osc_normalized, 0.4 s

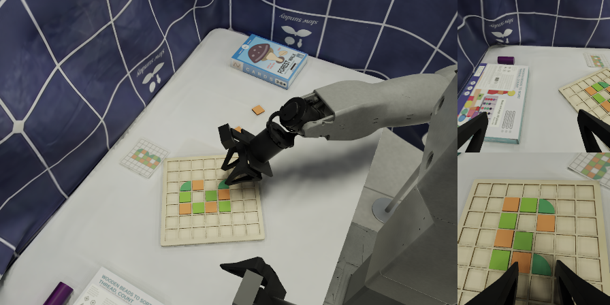R 459 64 54, 54 46 -70, 57 -81 -9, 38. L 353 336 177, 93 0 -36, 1 -100 1, 89. Camera 274 453 757, 24 -52 -82, -90 -43 0

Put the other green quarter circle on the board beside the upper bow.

[0.042, -0.030, 0.006, 0.022, -0.019, 0.028, 0.15, 0.000, 0.000, 0.000, 0.000, 0.000, 0.000, -0.98]
